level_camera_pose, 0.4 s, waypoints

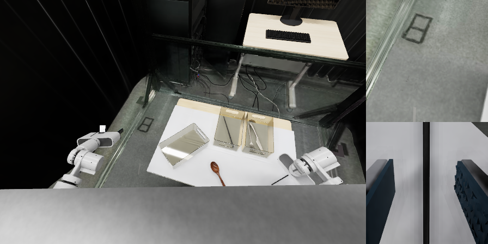R 533 843 240, 41 89 18, 43 -1 -90, 34. L -415 755 460, -1 67 75, 100 -1 2, 94. Base. Camera 887, -2 83 56, 100 3 0
R633711310541589518543499410034 L396689365499567575600499502094 B500500500

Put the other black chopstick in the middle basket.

R634713311541589519542500409023 L396689365499567575600498502094
